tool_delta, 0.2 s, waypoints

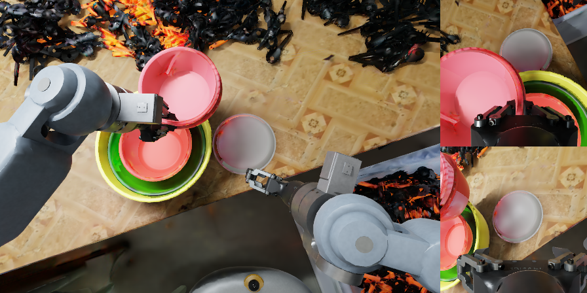R 54 684 110, -28 88 38, 90 38 -22, 102. L -148 666 230, 27 94 20, -8 23 -97, 13. Camera 865, -7 96 25, 100 7 0

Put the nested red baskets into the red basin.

R500500500500500500501 L484526487499502503487
